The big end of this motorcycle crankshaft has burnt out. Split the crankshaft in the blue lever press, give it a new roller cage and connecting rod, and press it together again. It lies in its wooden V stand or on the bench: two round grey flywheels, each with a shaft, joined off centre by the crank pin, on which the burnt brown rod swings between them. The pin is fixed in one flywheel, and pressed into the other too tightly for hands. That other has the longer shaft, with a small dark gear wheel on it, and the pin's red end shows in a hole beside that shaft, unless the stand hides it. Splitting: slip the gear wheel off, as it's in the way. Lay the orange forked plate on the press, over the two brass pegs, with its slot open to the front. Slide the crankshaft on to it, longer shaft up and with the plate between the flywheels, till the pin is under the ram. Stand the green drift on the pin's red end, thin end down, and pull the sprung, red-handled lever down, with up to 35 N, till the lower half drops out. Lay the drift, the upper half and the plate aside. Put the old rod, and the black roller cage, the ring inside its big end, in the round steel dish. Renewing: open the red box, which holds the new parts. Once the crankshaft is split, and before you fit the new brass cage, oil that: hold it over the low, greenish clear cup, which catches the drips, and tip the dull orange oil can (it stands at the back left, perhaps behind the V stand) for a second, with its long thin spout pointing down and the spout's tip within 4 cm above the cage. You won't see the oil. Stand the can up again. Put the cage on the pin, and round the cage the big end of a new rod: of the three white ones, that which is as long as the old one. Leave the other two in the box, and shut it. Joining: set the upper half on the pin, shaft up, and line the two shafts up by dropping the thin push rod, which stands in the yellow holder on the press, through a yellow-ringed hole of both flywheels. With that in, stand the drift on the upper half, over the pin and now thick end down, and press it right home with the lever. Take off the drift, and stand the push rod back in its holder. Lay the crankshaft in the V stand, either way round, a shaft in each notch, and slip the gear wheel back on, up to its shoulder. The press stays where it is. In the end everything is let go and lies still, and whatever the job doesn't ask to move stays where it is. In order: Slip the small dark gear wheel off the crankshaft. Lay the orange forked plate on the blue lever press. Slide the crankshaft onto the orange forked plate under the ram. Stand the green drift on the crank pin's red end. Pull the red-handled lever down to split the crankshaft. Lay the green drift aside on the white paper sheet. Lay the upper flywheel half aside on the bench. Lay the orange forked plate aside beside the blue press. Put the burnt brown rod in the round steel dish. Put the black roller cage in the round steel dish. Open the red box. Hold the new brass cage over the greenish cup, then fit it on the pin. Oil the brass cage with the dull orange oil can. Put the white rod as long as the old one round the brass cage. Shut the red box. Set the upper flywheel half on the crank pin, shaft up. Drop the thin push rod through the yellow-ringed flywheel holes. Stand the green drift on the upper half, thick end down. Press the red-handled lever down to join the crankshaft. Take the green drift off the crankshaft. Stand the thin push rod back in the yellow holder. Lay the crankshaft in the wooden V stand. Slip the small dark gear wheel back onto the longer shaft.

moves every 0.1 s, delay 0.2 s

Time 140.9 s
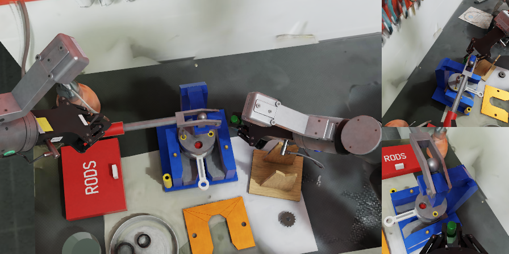C568 R525693325433561541539483590014e613687242 L471663314553576538558500419012e396622219

R482499485495512513490
R485499487496509510490
R492499493498504505490
R496498497
R498498500
